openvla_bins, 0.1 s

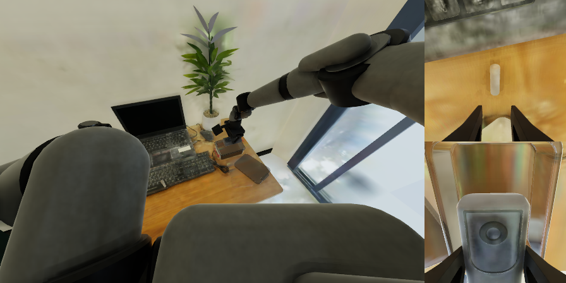R 106 -13 669, 0 68 73, -32 -70 64, 45. L -493 65 669, -18 71 68, 17 71 -69, 23. Base. Camera 569, 0 -70 -72

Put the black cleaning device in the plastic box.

125 140 135 124 126 126 0 128 129 129 128 128 128 65 128 128 128
